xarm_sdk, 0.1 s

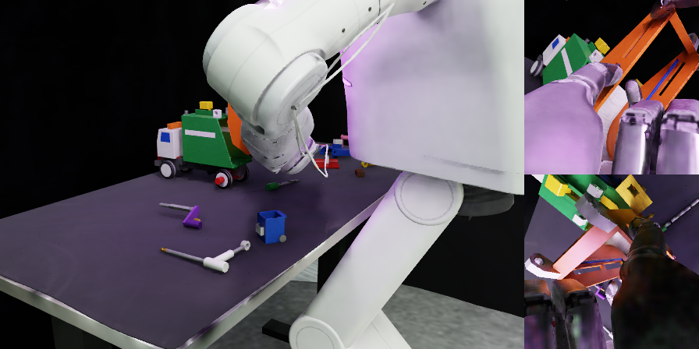R 427 5 284, 59 -9 -81, -19 -98 -3, 83, tips -50 -48 202, -52 -147 200, -18 -75 99, 1 -78 91, 19 -87 80. L 384 61 202, 90 -19 39, -21 -98 2, 11, tips -40 85 193, -38 103 192, -17 75 101, 3 76 93, 21 82 84. Camera -227 922 338, 54 -80 -26, -83 -56 0
right.set_servo_cartesian([427.1, 4.8, 284.2, -177.9, -36.3, -12.3])
right.set_gripper_position(746)
right.move_thumb(-50.1, -48.4, 202.4)
right.move_index(-51.6, -146.8, 200.5)
right.move_middle(-17.5, -74.8, 99.2)
right.move_ring(1.1, -78.5, 90.6)
right.move_little(19.3, -86.8, 80.0)
left.set_servo_cartesian([383.9, 60.9, 201.7, 2.6, -66.9, 165.5])
left.set_gripper_position(101)
left.move_thumb(-39.6, 85.2, 193.1)
left.move_index(-38.1, 102.7, 192.1)
left.move_middle(-16.6, 74.7, 100.7)
left.move_ring(2.8, 75.6, 92.7)
left.move_little(20.6, 82.5, 84.1)

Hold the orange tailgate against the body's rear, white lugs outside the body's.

right.set_servo_cartesian([427.0, 5.1, 284.3, -177.9, -36.3, -12.3])
right.set_gripper_position(365)
left.set_servo_cartesian([380.6, 62.3, 202.7, 2.2, -67.1, 165.9])
left.set_gripper_position(123)
left.move_thumb(-39.2, 85.8, 192.7)
left.move_index(-37.9, 102.1, 191.8)
